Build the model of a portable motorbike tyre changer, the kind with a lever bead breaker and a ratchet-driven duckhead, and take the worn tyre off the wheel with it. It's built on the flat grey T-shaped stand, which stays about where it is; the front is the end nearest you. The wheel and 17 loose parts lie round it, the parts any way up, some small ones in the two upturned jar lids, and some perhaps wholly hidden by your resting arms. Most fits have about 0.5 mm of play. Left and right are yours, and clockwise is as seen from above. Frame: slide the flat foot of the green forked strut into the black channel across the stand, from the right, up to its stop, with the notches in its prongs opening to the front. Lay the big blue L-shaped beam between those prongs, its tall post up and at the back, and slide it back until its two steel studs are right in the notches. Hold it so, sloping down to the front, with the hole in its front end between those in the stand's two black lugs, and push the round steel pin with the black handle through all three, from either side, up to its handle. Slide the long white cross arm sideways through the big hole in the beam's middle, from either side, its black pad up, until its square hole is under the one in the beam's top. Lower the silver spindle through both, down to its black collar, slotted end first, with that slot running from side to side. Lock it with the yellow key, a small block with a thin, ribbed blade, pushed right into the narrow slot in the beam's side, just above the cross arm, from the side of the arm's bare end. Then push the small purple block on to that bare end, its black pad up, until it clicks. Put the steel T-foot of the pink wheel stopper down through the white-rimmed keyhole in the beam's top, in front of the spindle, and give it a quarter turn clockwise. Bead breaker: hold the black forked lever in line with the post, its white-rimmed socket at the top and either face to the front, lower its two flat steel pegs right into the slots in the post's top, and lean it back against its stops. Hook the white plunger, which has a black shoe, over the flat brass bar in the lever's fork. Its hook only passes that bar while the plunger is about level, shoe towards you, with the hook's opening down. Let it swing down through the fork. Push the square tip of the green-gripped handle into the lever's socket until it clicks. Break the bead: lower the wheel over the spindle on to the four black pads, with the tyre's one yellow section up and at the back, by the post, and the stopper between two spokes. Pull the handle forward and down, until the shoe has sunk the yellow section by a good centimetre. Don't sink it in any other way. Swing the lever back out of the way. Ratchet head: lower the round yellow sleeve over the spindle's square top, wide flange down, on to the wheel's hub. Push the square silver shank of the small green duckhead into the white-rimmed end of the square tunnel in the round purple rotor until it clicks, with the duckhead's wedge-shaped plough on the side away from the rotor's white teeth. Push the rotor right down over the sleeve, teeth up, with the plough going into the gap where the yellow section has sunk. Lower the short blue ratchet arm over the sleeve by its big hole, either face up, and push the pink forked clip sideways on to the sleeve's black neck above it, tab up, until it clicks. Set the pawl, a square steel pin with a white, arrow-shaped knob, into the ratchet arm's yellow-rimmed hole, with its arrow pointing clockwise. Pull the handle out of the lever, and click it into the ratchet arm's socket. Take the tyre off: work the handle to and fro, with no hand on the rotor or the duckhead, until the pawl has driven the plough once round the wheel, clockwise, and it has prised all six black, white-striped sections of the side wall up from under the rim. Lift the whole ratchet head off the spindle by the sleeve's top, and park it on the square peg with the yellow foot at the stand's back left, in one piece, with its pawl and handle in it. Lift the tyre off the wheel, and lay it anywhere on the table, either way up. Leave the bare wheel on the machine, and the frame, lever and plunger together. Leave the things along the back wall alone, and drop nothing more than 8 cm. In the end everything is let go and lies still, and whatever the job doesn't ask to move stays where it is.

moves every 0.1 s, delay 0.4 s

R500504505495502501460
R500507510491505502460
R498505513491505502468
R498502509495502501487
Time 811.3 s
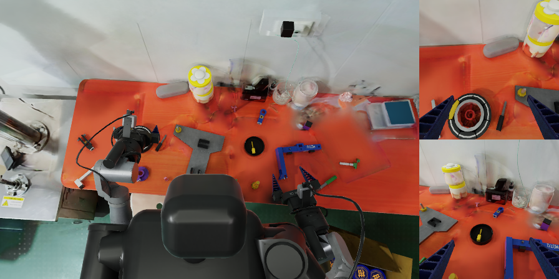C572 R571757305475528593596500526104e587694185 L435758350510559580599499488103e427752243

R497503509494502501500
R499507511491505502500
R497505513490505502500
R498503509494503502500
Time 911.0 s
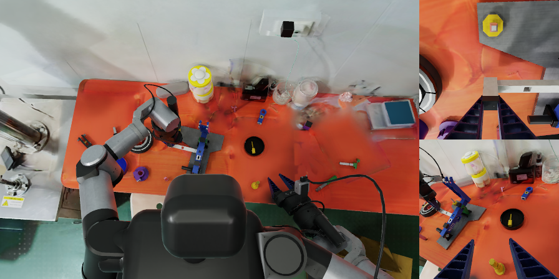C572 R560759300457539582590530533049e607674207 L457798341500600496597499476020e418715298

L508499498
L508499498
L506499499
L506499499
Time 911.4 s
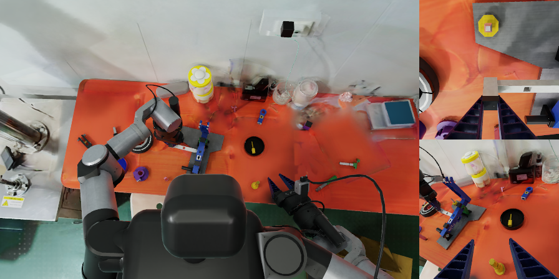C572 R560759300457539582590530533049e607674207 L458798340499600496597500476020e418715298

L507499498
L507499498
L506499499
L507499499
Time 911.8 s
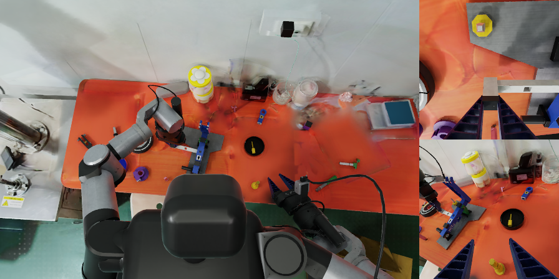C572 R560759300457539582590530533049e607674207 L460798340500600496597499476020e420715298

L507499498
L507499498
L505499499
L506500499
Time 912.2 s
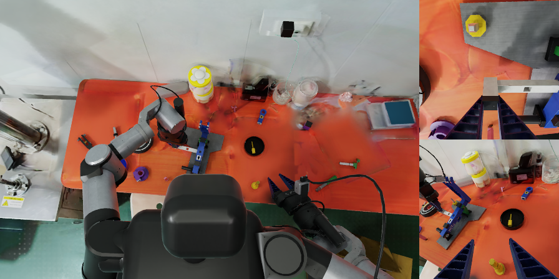C572 R560759300457539582590530533049e607674207 L462798339500600496597499476020e421715299

L507500498
L508499498
L500500500
L500500500
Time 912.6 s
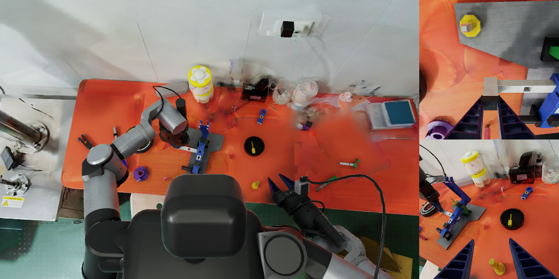C572 R560759300457539582590530533049e607674207 L464798339500600496597499476020e422716299

hold
hold
hold
L504500499
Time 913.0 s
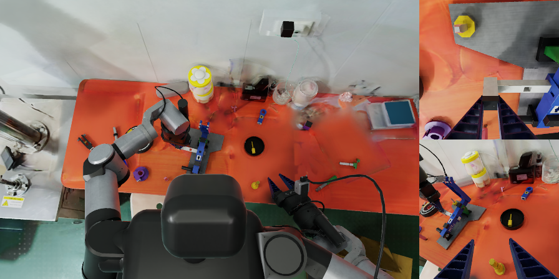C572 R560759300457539582590530533049e607674207 L465798339500600496597499475020e423716299

L506500498
L506500498
L504500499
L505500499
L506500498
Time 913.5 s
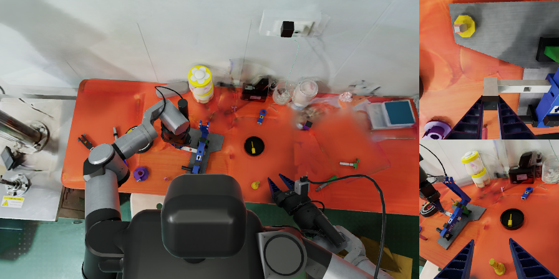C572 R560759300457539582590530533049e607674207 L466798339500600496597499476020e423716299

L506500498
L504500499
L505500499
L506500498
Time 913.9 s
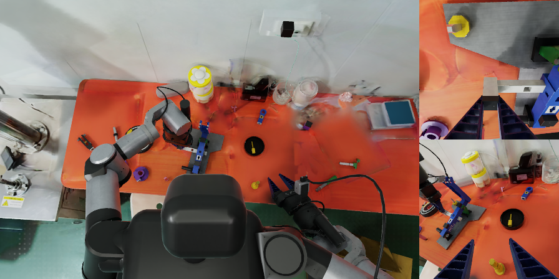C572 R560759300457539582590530533049e607674207 L468798338500600496597499476020e424716299

L507500498
L504500499
L504500499
L505500499
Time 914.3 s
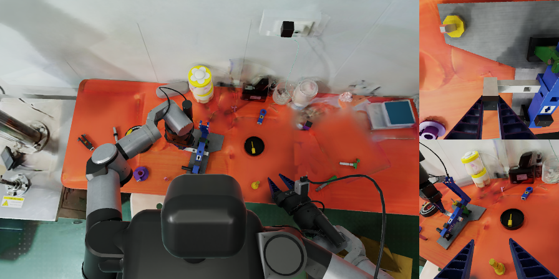C572 R560759300457539582590530533049e607674207 L469798338500600496597499476020e425716299

L507500498
L505500499
L505500499e502495503
L505500499e503495503
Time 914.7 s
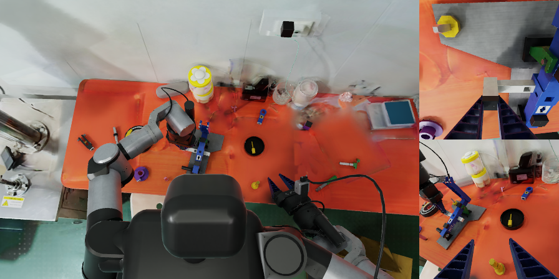C572 R560759300457539582590530533049e607674207 L471798337500600496597499476020e426716299

L500500500
L500500500
hold
hold
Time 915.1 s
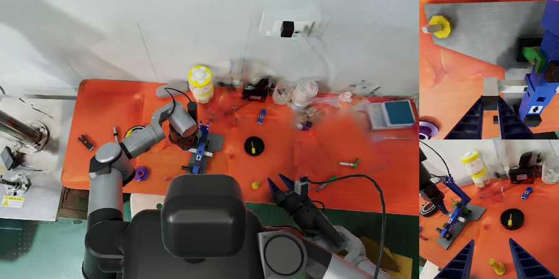C572 R560759300457539582590530533049e607674207 L473798337500600496597499475020e427715300

L499500500
L497500501
L497500501
L498500501
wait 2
L501500500
L504499499
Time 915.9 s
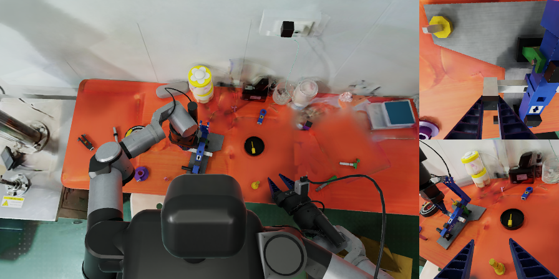C572 R560759300457539582590530533049e607674207 L473798337500600496597499475020e428715300

L505499499
L506499499
L506499499
L505499499500500501490
L503499499
L503499500
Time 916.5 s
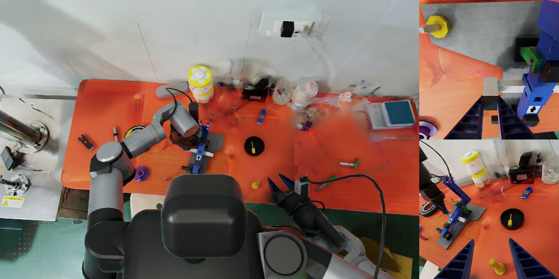C572 R560759300457539582590530533049e607674207 L474798336500600496597499476020e428715300

L502499500
hold
hold
hold
